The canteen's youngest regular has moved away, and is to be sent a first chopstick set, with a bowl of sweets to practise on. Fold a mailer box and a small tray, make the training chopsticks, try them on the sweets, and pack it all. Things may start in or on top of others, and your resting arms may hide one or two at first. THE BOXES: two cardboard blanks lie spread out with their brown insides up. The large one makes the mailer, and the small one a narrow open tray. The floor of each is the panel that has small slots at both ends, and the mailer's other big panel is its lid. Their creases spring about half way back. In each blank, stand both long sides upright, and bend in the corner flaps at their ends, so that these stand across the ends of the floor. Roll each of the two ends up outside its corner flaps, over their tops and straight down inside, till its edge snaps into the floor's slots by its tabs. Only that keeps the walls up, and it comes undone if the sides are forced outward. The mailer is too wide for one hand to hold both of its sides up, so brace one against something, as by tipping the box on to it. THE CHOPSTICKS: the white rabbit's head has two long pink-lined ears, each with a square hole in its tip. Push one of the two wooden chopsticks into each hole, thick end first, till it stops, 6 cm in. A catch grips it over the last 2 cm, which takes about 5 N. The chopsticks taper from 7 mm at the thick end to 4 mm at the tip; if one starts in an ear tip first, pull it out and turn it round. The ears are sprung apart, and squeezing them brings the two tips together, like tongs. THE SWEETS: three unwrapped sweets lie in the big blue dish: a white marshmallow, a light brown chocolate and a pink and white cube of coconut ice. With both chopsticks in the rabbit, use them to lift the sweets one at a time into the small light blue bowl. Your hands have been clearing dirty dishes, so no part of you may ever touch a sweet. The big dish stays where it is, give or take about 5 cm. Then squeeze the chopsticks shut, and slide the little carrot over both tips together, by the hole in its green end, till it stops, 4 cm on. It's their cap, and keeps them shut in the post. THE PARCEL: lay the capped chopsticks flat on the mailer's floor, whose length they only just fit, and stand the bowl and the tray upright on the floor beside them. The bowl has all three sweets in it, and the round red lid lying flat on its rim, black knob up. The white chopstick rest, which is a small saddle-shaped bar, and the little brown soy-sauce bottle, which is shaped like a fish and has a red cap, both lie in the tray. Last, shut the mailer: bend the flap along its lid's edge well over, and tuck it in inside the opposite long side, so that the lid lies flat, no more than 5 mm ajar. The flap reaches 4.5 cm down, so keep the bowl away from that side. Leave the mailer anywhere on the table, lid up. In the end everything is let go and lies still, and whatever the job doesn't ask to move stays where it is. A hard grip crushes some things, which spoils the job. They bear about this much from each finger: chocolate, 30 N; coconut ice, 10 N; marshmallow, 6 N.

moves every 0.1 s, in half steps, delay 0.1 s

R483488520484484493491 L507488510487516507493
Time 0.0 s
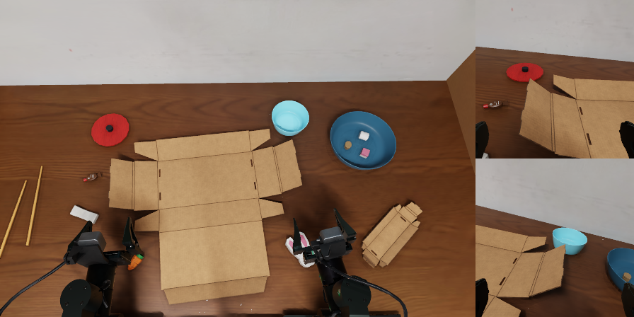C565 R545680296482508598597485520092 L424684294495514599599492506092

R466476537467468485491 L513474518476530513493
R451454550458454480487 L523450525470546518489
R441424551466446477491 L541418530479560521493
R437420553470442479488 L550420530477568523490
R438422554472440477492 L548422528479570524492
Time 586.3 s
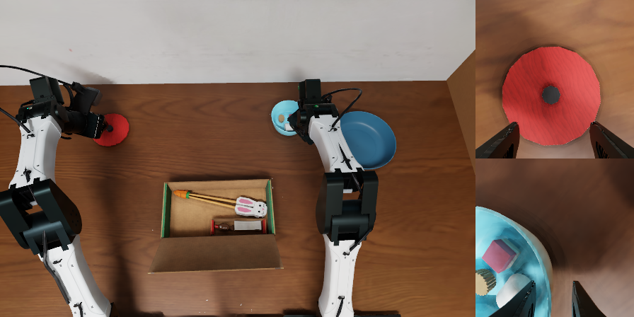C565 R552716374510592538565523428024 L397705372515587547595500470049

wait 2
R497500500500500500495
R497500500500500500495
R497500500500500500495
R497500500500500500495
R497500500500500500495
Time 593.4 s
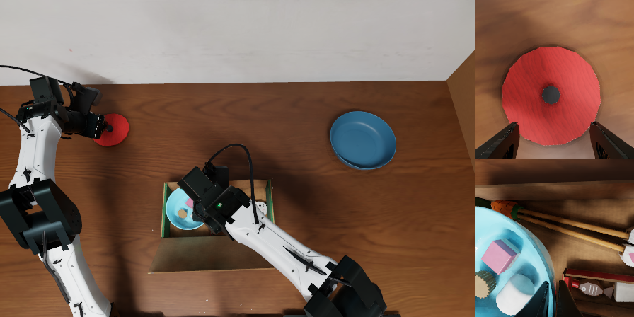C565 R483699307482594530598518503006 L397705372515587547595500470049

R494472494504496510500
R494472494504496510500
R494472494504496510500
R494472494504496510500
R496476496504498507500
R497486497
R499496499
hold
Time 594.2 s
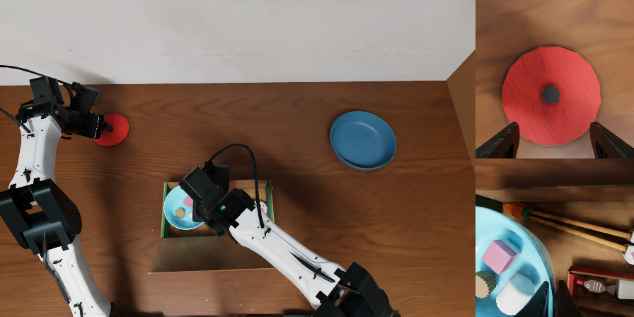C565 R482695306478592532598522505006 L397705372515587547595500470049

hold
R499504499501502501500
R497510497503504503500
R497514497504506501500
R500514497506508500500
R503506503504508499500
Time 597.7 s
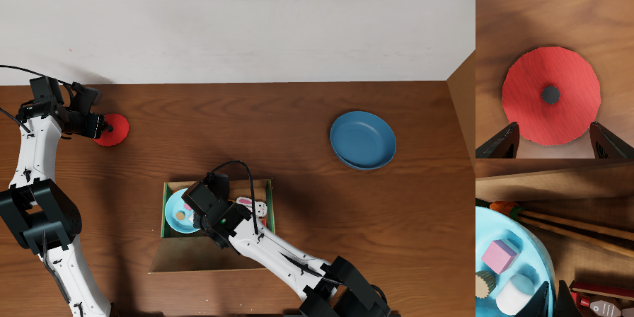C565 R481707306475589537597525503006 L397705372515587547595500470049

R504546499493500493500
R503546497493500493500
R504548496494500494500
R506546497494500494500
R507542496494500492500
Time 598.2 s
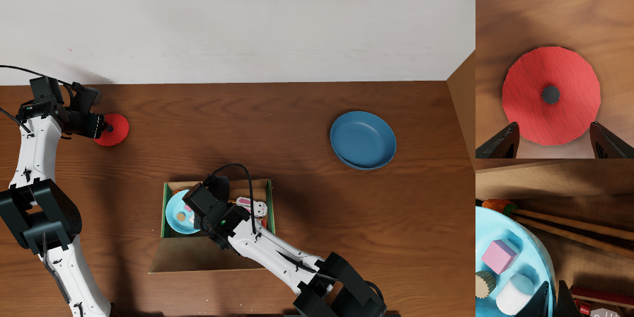C565 R481710306475589538597526503006 L397705372515587547595500470049

R506536497494500492500
R504532499493500493500
R503530497493500493500
R503530497494500494500
R503528497494500494500
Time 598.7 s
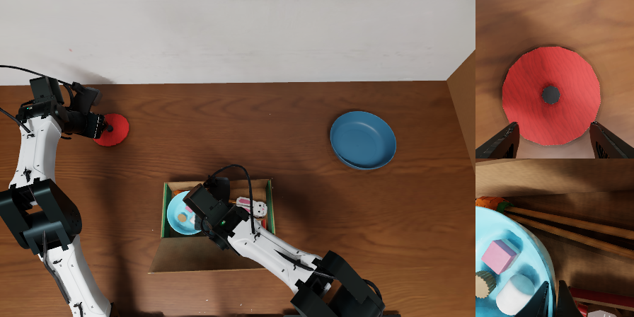C565 R481711306476590537597525503006 L397705372515587547595500470049

R503528497494500494500
R503528497494500494500
R503528497494500494500
R503528497494500494500
R503528497494500494500
R503522497496500496500
R500512500
R500504500
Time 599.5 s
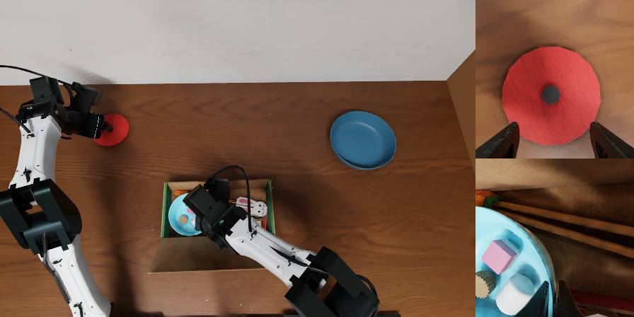C565 R481714306478591536597523502006 L397705372515587547595500470049

R500504500
R500504500
R500504500
R500504500
R500504500
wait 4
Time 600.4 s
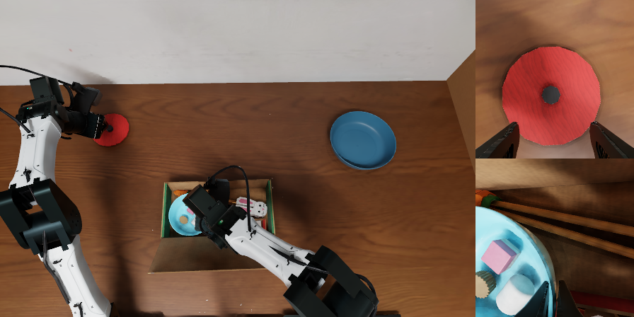C565 R481715306478591535597523502006 L397705372515587547595500470049

hold
R500500500500500500514
R500500500500500500512
R500500500499500499506
hold
hold
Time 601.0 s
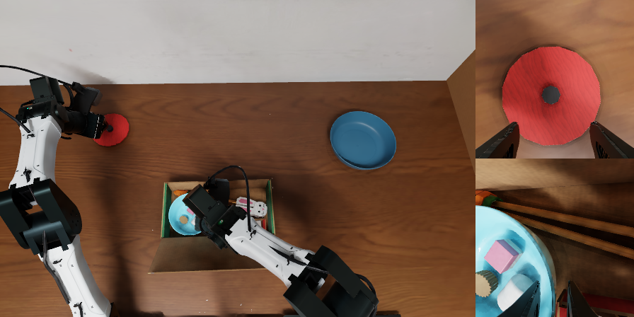C565 R481715306478591535597523502018 L397705372515587547595500470049

hold
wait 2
R499486501
R497474503
R494462506
R493452507504500504500
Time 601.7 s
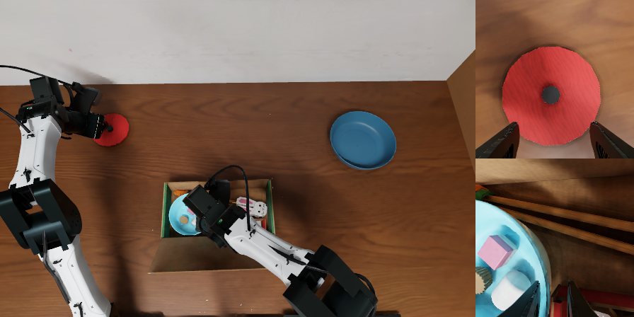C565 R482715305480592533598520502018 L397705372515587547595500470049

R492432509506500506500
R490414510507500507500
R487398513510500510500
R484392513510500513500
R487416510510500513500
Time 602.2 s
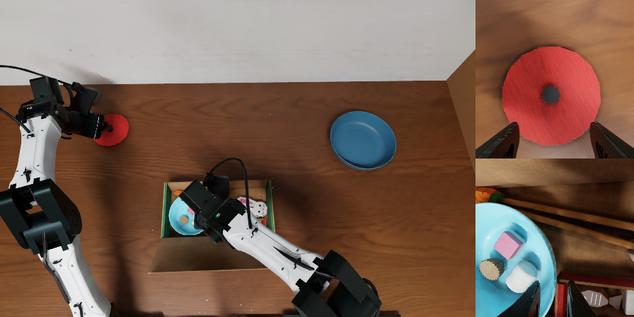C565 R483707305483593531598518501018 L397705372515587547595500470049

R492444509509500511500
R496462504507500507500
R494468503507500507500
R493466504507500507500
R494466506507500507500
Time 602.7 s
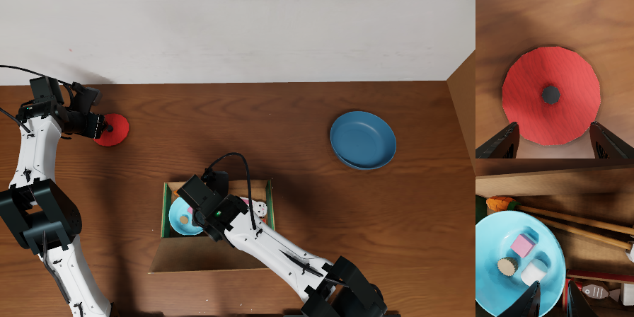C565 R482702305481593532598519502018 L397705372515587547595500470049

R494466506507500507500
R494466506507500507500
R494466506507500507500
R494466506507500507500
R496470504507500507500
R497478503504500504500
R499492501
hold
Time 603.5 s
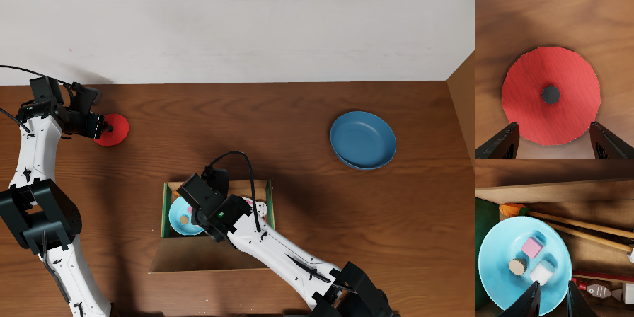C565 R481698306479591535597522502018 L397705372515587547595500470049

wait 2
R500488500 L500518508
R500474500 L500534517
R499458501 L501552524
R497448503 L503562528
R500426497503492503505 L504554527
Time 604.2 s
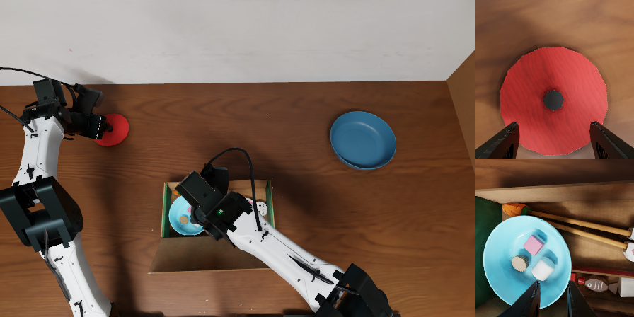C565 R482694306480592534598521502018 L396710374515587547595499470049

R501408490504484501505 L504542527
R507388476507462501518 L503530523
R511378463508440497515 L500526520
R513388450508424494523 L500526517
R513400450510414493516 L500530517
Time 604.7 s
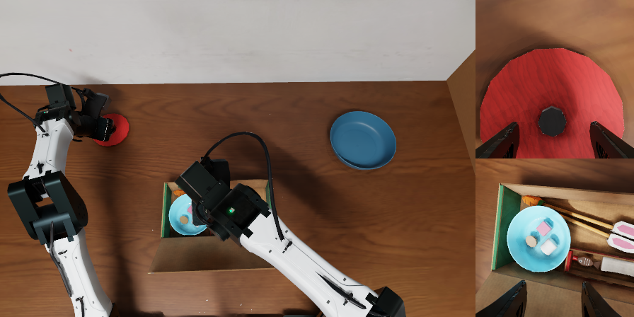C565 R485674300477592531597518518041 L397718377516587546595499470049

R515422448508410491524 L500522514
R514434446508408491517 L500514511
R514448443508406491528 L499504510
R514458443508406494521 L499502510
R514474443508406494510 L499502510
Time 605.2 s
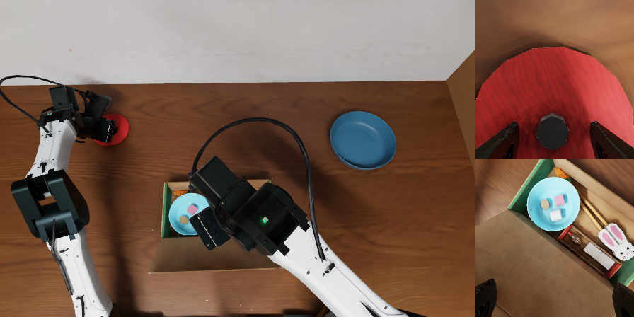C565 R490658290470593521576510564084 L397721377516587546595498470049

R514484443508406494500 L497502508
R515500442507406493500 L497502508
R517512443507406493500 L499502510
R520538441507406493500 L497502508
R522568435504404490500 L499502510
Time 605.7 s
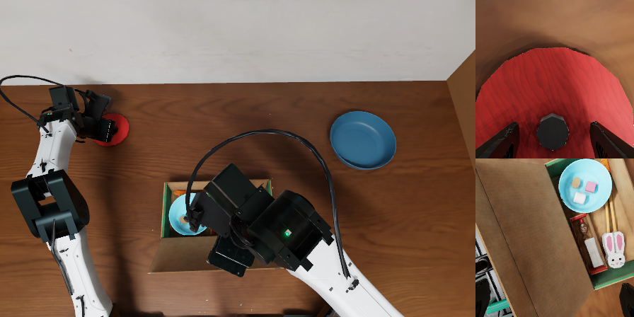C565 R496655279468594509532502595089 L397721377516587546595498470049

R514560452500430492500 L499502507
R501538473497454497500 L499502507
R493522484496474501500 L499504507
R491518486496484501500 L499504507
R493518487493488501500 L499504507
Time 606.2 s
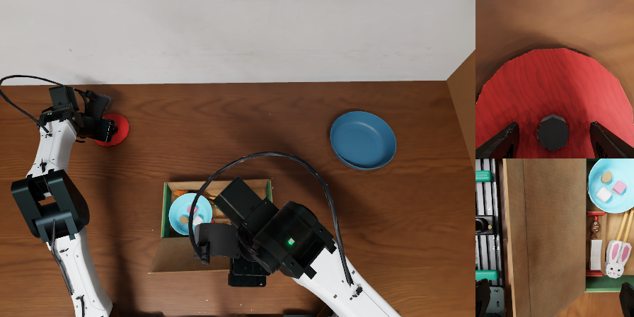C565 R499661274471596503501498600089 L397721378516587546595499470049

R493518487493492501500 L499504507
R493518487492492500500 L499504507
R496518487492492500500 L499504507
R496518487492492500500 L499504507
R496518487492494500500 L499504507
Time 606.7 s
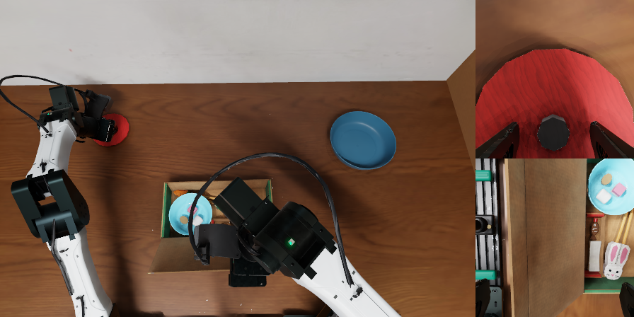C565 R499661274470595503500497600089 L397721378516587546595499470049

R496518487492494500500 L499504507
R496518487492494500500 L500502506
R496518487492494500500 L500502506
R496518487492494500500 L500504506
R496518487492494500500 L500504506
R494514492494494500500 L500504506
R494508494 L500504506
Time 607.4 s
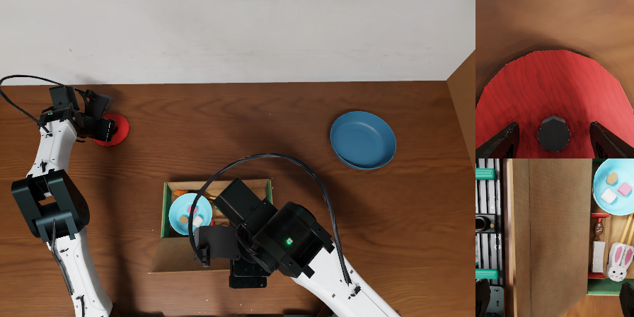C565 R499662273471596500499499600089 L397721378516587546595499470049

R496504496 L499504504
R497504497 L499504504
R497504497 L499504504
R497504497 L499504504
R497504497 L499504504
R497504497 L499504504
R497506497 L500502503
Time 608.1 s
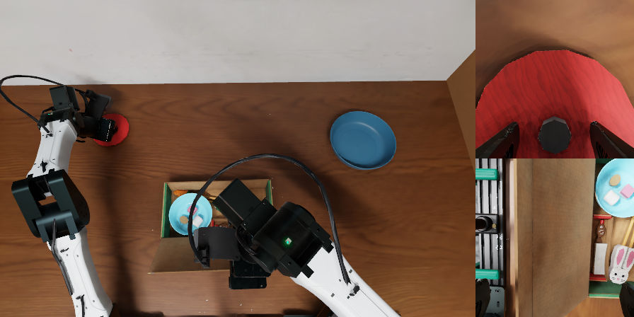C565 R499662272470595500497500600089 L397721378515587547595499470049

R497506500
hold
hold
hold
L501500501501500499460
L501500501501500499460
